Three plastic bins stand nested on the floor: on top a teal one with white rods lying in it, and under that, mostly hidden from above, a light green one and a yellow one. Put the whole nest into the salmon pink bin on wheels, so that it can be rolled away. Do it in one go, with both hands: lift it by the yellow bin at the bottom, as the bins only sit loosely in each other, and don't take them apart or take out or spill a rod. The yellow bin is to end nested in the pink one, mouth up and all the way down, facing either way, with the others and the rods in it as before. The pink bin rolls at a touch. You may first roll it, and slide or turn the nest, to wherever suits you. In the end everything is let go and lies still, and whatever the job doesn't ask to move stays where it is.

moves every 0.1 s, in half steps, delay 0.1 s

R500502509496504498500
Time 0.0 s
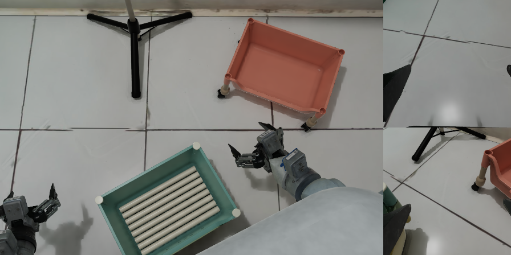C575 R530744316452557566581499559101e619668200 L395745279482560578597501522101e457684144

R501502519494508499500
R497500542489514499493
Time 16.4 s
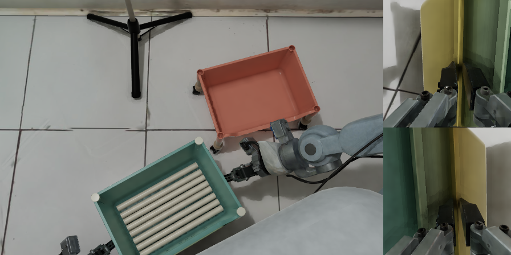C575 R516754285428566482559574533008e632638298 L453754249551567554558427536009e405637147

R515396536501502503493 L536398550504506497493
R521396544500504504493 L541398559505506498493
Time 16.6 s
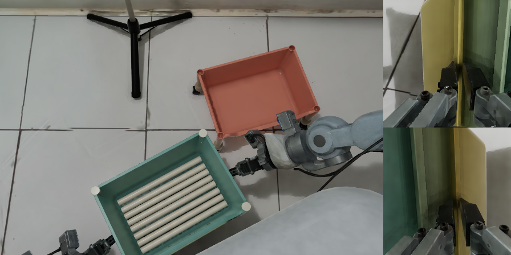C575 R518745288428567482560573533008e637630295 L455745253552567553559427535009e401631150

R524404548500504504493 L545406564505506498493
R524412548 L545412564504506497493
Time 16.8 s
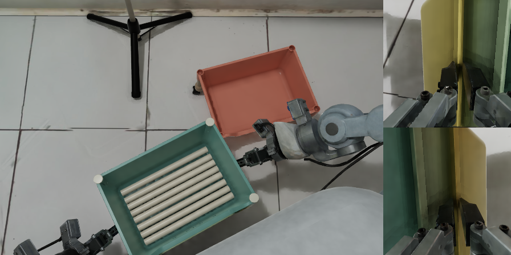C575 R523736293428567483560573531008e640623291 L459736258553567552559427534009e399628152

R524432548503504504493 L542432564504506497493
R523450549503504504493 L543448567505506498493
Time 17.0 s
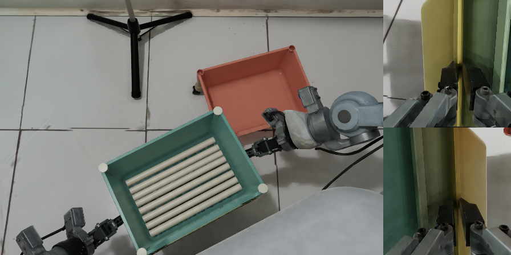C575 R526730297427567484561573531008e643618287 L462731264553568550560428533008e400632151

R527470547502504505493 L544468565506504497493
R527480551502504505493 L546476566507504495493e517586523
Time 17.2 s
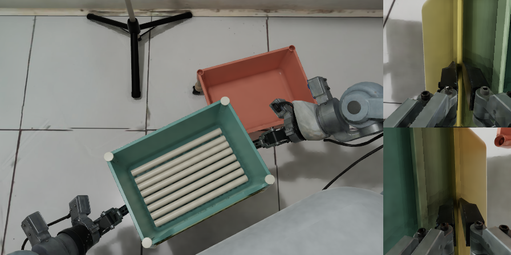C575 R530728302427567485561573530008e644615285 L465729269554568550561428532008e403642151

R529488548501504503493 L547482565505504496493e508576539
R526488548 L545482564505504496493
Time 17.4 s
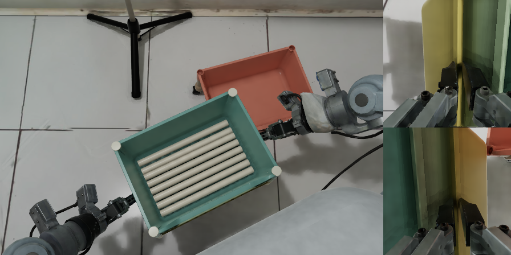C575 R534728307427567487561573529008e644614284 L469729275554568549562428532008e404650154

R526486548500504504493 L547480565505504496493
R528486549500504504493 L547482565505504496493e502560558
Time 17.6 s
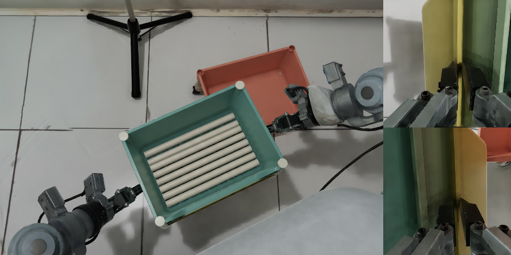C575 R538728311427567487562573529008e645613283 L472729280555568549562428531008e405657159

R528486549501504503493 L547482565506506494493e494546565
R526486548501504503493 L546482562503506495493
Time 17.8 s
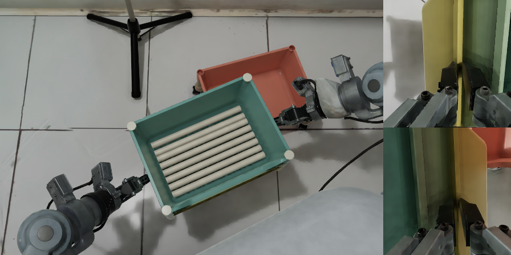C575 R542728316427567488562573528008e645613283 L476729286556568548563428529008e406663165

R526486548502504505493 L548482563503504495493
R527486551502504505493 L548482563505504496493e500536571
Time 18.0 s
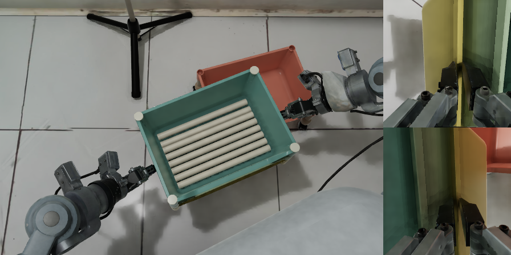C575 R546728320426567490563573527008e645613283 L479729292556568547563428529008e406668171

R527486551 L549482561503506495493e492522576
R525486550501504503493 L546482562505506496493
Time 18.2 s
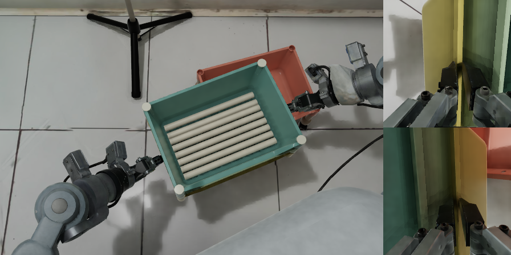C575 R550728325426567490563573526008e645613283 L483729297557568546563428528008e407672178

R524486552501506503493 L546484562505506496493
R525486550500504504493 L547484560503506495493e501518576
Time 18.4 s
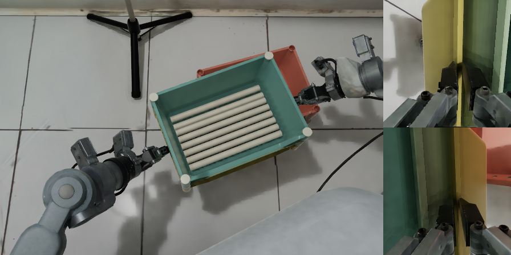C575 R554728330426567492564573525008e645613283 L486729303558568546564428527008e407674185

R524486552502504505493 L546482562503504495493e494506581
R523486554502504505493 L546482562505504496493
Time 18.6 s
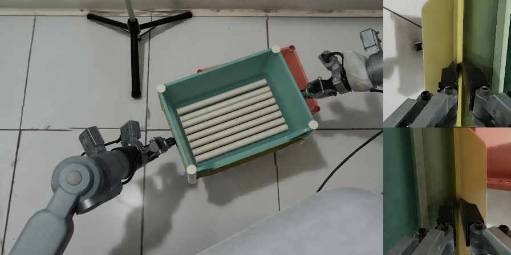C575 R558728334426567493564573524008e644614284 L490729309559567545564427526008e408676192

R524486552 L549484561503506495493
R524486552503504504493 L549484561503506495493e507504579
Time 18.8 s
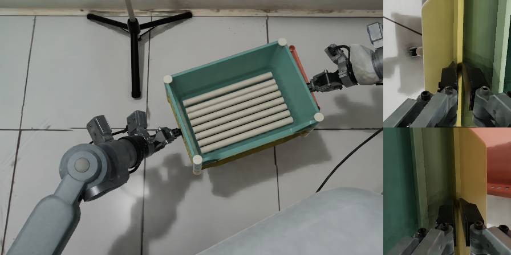C575 R562728339426567493564573523008e644614284 L494729314559567544564427525008e408677200

R523484554503506504493 L548482563503504495493e501494581
R523484554502504505493 L549480561504506497493
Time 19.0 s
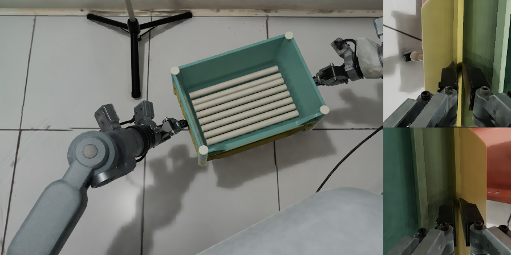C575 R566728343426567495565573522008e644615285 L497729320560567543564427524008e409678207

R523486554502504505493 L549482561504506497493
R523486554500504504493 L547482560503506495493
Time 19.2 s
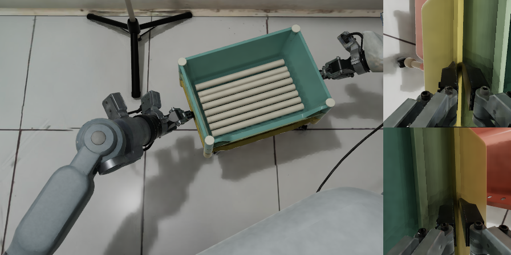C575 R570728348426567496565573521008e643617287 L501729326560568543565428523008e411678214

R506484535 L533482539503504495493e499482552
R502484533 L531482535e491474550
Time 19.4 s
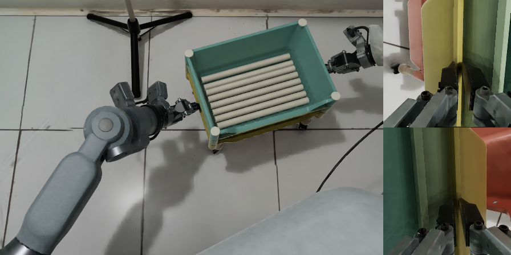C575 R573728352426567497565573520008e642618288 L503729330561567542565427522008e412677219

R504484534502502505493 L532482538502504496493
R509484537502504505493 L536482538503504495493
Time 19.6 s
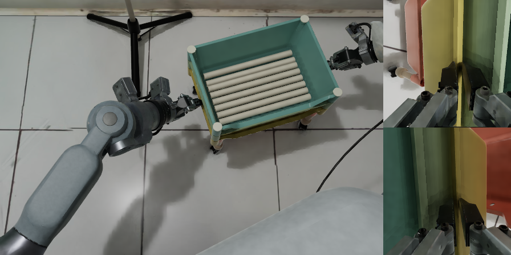C575 R575728354426567497565573520008e642619289 L505729333561568541565428522008e412676224

R499484522 L528480524503502495493
R497484519 L525482521e493478533
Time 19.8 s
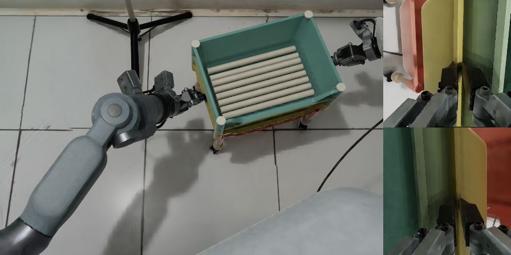C575 R577728356426567498565573520007e641619290 L507729335561567541565427522008e413675227

R496484520 L526482523503504495493e490472538
R495484522 L523480524504504497493
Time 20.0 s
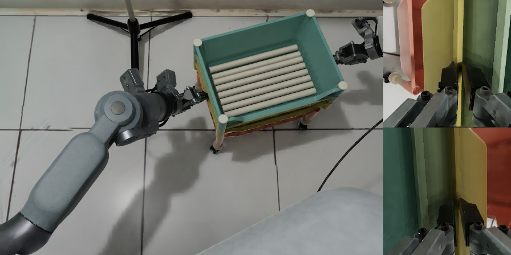C575 R578728358426567498565573520007e641619291 L508729337562567541565427521008e413673230

R494486519501502503493 L522480519
R496486516 L525480516503502495493
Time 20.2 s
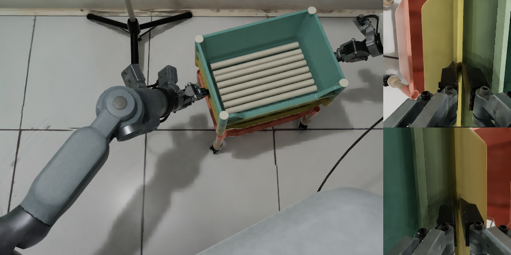C575 R579728359426567498566573519007e640619292 L509729339561568541566428521008e413672232

R492484514 L522482514503502495493e495480525
R492484514 L521480516503502495493e492474527
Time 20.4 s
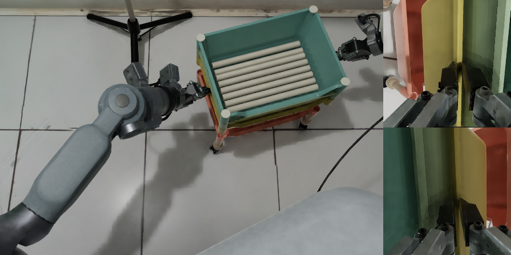C575 R580728360426568499566572519007e640619292 L510729339562567541565427521008e413671234

R491484516502500505494 L520480518
R490486515 L519480515
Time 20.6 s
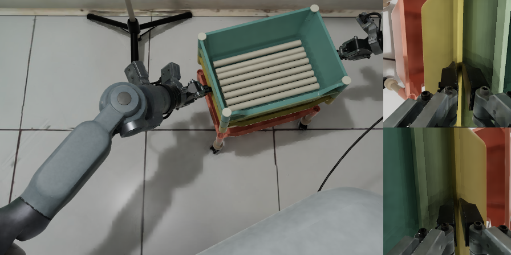C575 R580728361426567499566573519007e639619293 L510729341562567540566427521008e412669235

R488486509 L518480510
R484486507 L515480506e497490510
